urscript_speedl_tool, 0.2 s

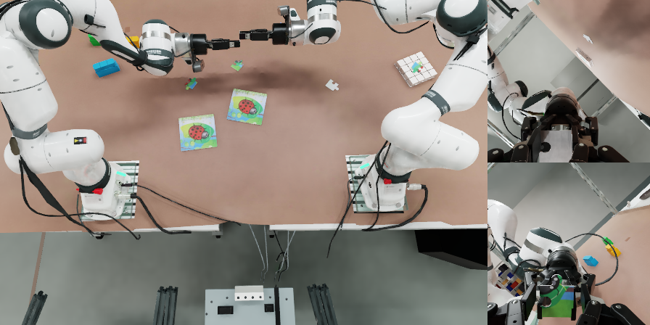R -15 941 786, -100 2 -2, -1 70 71, 56. L -32 960 765, 100 0 2, -2 71 70, 39. Camera 1165, -1 96 30, 100 1 0

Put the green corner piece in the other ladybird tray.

speedl(in_tool([-0.003, -0.001, 0.003, -0.02, 0.00, -0.01]), a=5) # right
rq_move(113) # right
speedl(in_tool([-0.004, 0.001, 0.001, 0.00, -0.01, 0.01]), a=5) # left
rq_move(174) # left
